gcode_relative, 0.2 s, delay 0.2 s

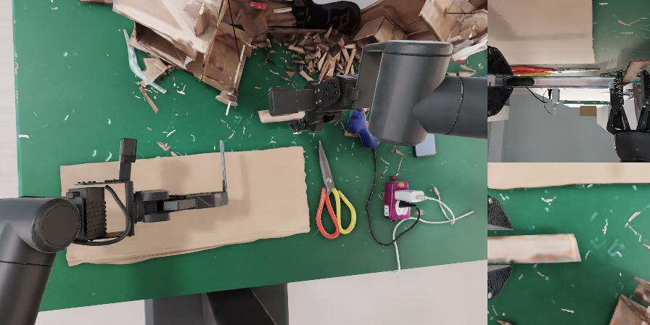R 408 -97 41, 0 0 -100, 100 9 0, 39. L 216 88 87, 4 -99 -17, 1 -17 99, 12. Camera 282 200 695, 1 -26 -97, -1 -97 26

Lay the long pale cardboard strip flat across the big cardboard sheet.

T1 G91 G1 X-16.4 Y3.3 Z0.8 A0.1 B0.4 C-9.5 S27.3
T2 G91 G1 X0.0 Y0.0 Z0.0 A0.0 B0.0 C0.0 S0.0
